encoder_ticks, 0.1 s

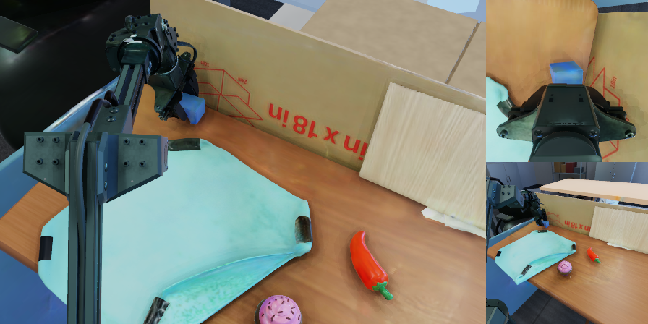R joints 31 48 -36 -11 63 -64, 438 240 27, 28 2 -96, 95 16 28, 33. Camera 3 -141 569, 54 35 -76, 54 -84 0
2406,2591,1641,1922,2766,1317,33

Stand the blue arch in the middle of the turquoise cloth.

2409,2575,1649,1922,2779,1318,22
